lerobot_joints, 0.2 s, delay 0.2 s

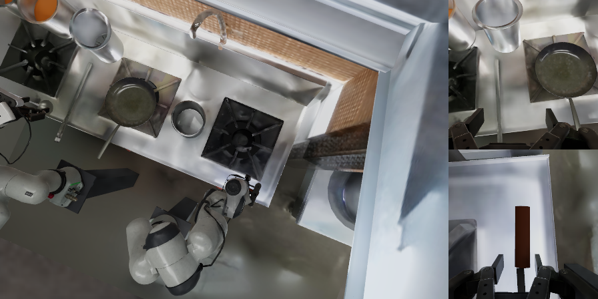R joints -46 21 7 -140 -50 163 96, 397 -612 13, 0 -25 -97, -100 -3 1, 48. L joints 4 -65 5 -162 3 125 9, 349 355 389, 47 2 -88, -4 -100 -5, 87. Camera 470 -450 1383, 5 3 -100, 44 -90 0
{"right_j1.pos": -46.2, "right_j2.pos": 20.5, "right_j3.pos": 6.9, "right_j4.pos": -139.8, "right_j5.pos": -50.1, "right_j6.pos": 163.2, "right_j7.pos": 96.0, "right_grip.pos": 55, "left_j1.pos": 3.6, "left_j2.pos": -64.9, "left_j3.pos": 4.7, "left_j4.pos": -161.8, "left_j5.pos": 3.0, "left_j6.pos": 124.6, "left_j7.pos": 8.7, "left_grip.pos": 99}

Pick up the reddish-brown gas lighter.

{"right_j1.pos": -45.5, "right_j2.pos": 21.0, "right_j3.pos": 6.1, "right_j4.pos": -139.3, "right_j5.pos": -51.3, "right_j6.pos": 163.7, "right_j7.pos": 97.3, "right_grip.pos": 55, "left_j1.pos": 3.6, "left_j2.pos": -64.9, "left_j3.pos": 4.7, "left_j4.pos": -161.8, "left_j5.pos": 3.0, "left_j6.pos": 124.6, "left_j7.pos": 8.7, "left_grip.pos": 99}
